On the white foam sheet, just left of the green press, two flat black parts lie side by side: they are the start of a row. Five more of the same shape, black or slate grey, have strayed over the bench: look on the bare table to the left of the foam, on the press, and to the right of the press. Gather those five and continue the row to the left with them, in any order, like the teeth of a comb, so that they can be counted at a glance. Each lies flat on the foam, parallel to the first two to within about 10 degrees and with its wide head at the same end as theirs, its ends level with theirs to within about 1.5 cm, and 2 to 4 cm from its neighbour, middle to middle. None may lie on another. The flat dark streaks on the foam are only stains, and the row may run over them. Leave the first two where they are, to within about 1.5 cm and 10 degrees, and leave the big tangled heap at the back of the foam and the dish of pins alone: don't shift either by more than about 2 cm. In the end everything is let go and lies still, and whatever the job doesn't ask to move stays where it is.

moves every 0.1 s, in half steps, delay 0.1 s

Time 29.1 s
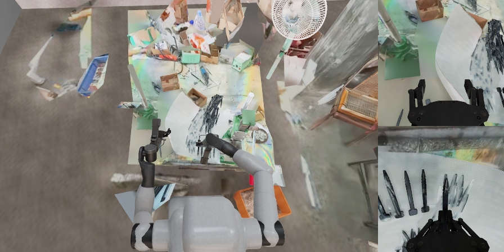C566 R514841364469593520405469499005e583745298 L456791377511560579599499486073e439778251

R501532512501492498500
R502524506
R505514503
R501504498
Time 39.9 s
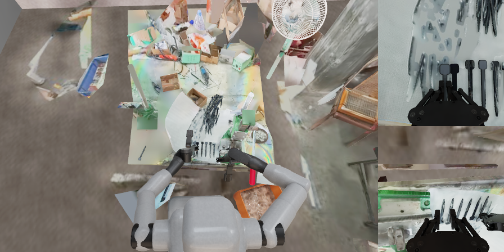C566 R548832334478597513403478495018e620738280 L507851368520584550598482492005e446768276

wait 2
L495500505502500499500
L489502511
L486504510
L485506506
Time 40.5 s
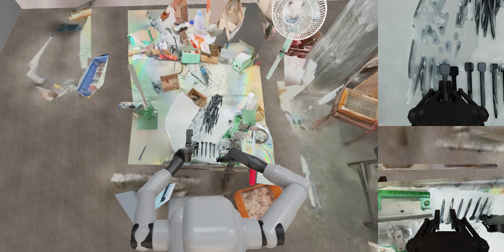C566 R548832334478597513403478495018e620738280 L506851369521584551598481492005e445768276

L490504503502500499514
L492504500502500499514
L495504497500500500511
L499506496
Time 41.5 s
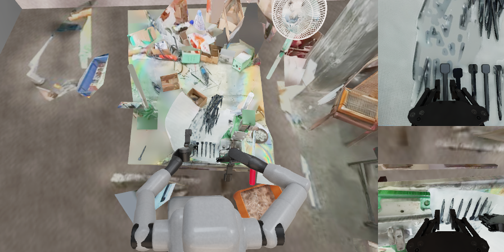C566 R548832334478597513403478495018e620738280 L505851370521583552598481492018e444768276

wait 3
L492488494
L487478489499502502500
L460472469499504504500
L441468450499506504500
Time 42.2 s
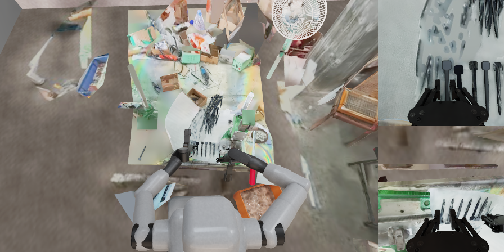C566 R548832334478597513403478495018e620738280 L503848368520584551598482491018e440768274

L412476435497508505500
L403478433497510505500
L390484445495510505500
L386488457493512506500
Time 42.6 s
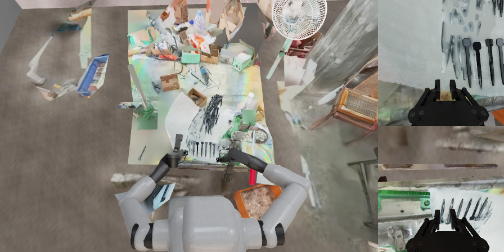C566 R548832334478597513403478495018e620738280 L485844356520586548598485485018e422765265

L377494476490512509500e433464469
L375500485488512510500e444462478
L375504497486510508500
L369508505482510511500
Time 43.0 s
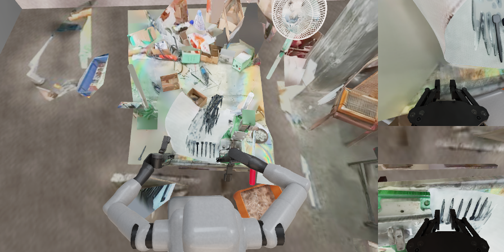C566 R548832334478597513403478495018e620738280 L462843350521590538596488476018e409758260

L369510513479508514500
L370512517477508515500
L370510519476508517500
L368508520475506521500
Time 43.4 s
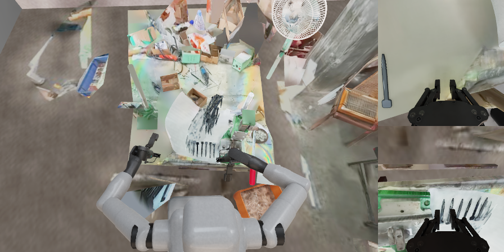C566 R548832334478597513403478495018e620738280 L437847350515597521595492470018e406750267

L391504518478504518500
L407502515481502515500
L430502511485502514500
L447500512491502511500
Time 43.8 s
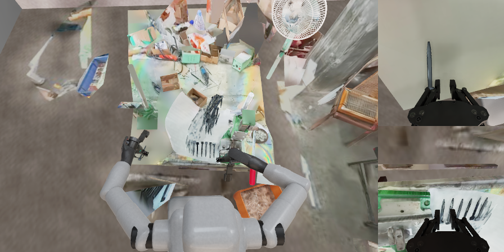C566 R548832334478597513403478495018e620738280 L416849352504600505595498468018e410744278

L476498511495502505500
L489496507
L503498503
hold
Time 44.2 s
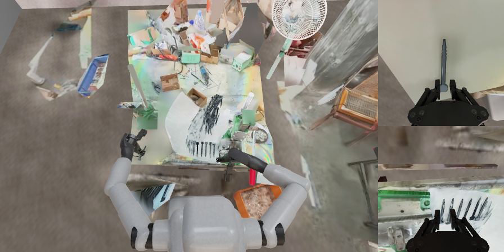C566 R548832334478597513403478495018e620738280 L411849353500600502594501467018e414742283

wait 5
L501504502
L498510501
L498510501
L495512497500500500500
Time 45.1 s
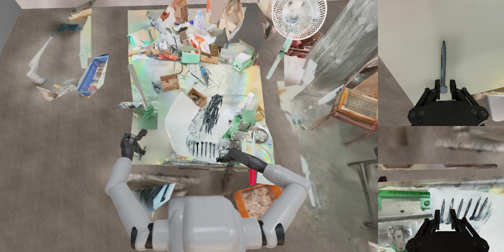C566 R548832334478597513403478495018e620738280 L411850353500600502594501467018e415743283

L495516495501500498500
L494512493
L496512493
L497514497
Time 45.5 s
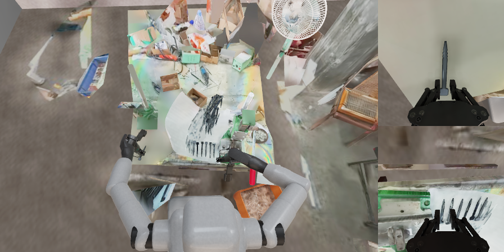C566 R548832334478597513403478495018e620738280 L411851353501600503594500467018e416744283

L497514497
L499512496
L499510496
L499510496
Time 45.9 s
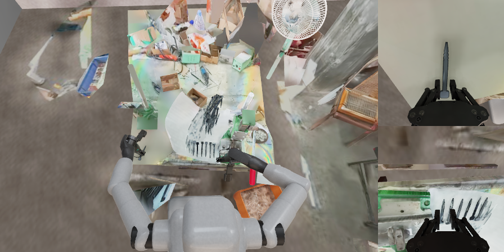C566 R548832334478597513403478495018e620738280 L411853353501600503594500467018e417744284

L497510497
L497510497
L499510496
L499510496
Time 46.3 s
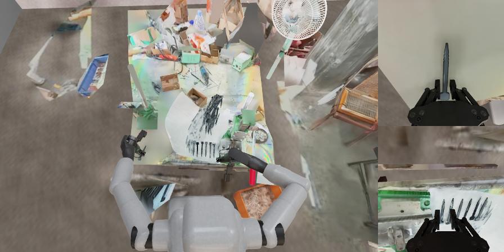C566 R548832334478597513403478495018e620738280 L410854353501600503594500467018e419745284

L500500500
hold
hold
hold
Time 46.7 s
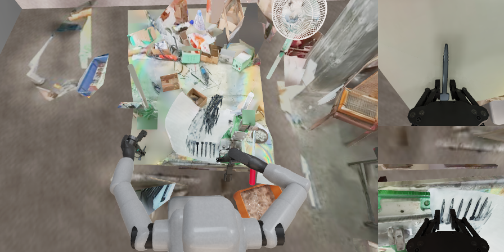C566 R548832334478597513403478495018e620738280 L411854353501600503594500467018e419745285

L498504499500498500495
L498506499500498500495
L499506498500500500492
L502508499500500500493
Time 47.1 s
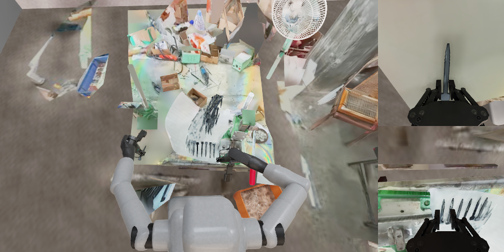C566 R548832334478597513403478495018e620738280 L410855354501600503595500468014e419745285

L501506498500500500494
L503506497499500498495
L503504497499500498495
L499504498500500500495
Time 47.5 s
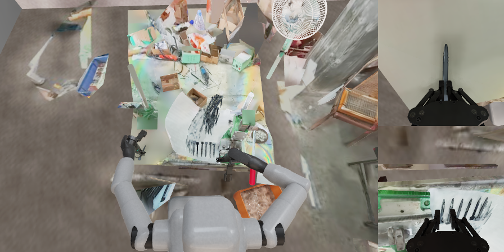C566 R548832334478597513403478495018e620738280 L410855354501600503595500468006e420746285

L501504496500502500495
L501504496500502500505
L499504496
L499504496
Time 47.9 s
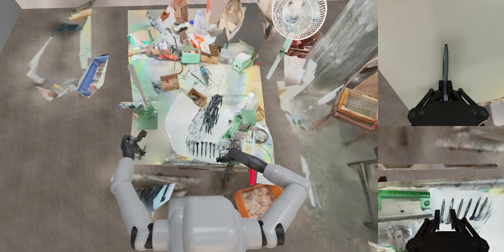C566 R548832334478597513403478495018e620738280 L411855354502600503595500467006e420745285

L499504496
L499504496
L499504496
L503486495500504500500
L509470495500508500500
L531458493505528495500
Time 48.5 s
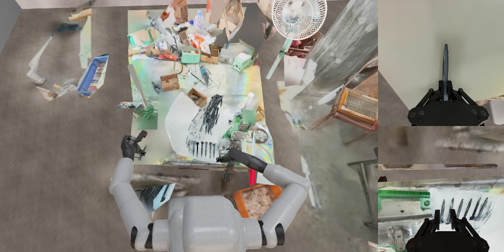C566 R548832334478597513403478495018e620738280 L411854353502600503594499466006e417744284

L557456495510548491500
L573468486514562490500
L585480483516570489500
L588484480516572491500
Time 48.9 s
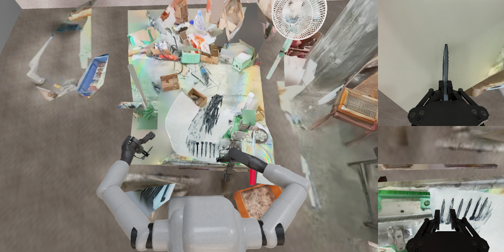C566 R548832334478597513403478495018e620738280 L423847351510599509576498435006e407739278

L588484482517572493500
L588482482515572496500
L588482482516572498500
L589482486516572500500
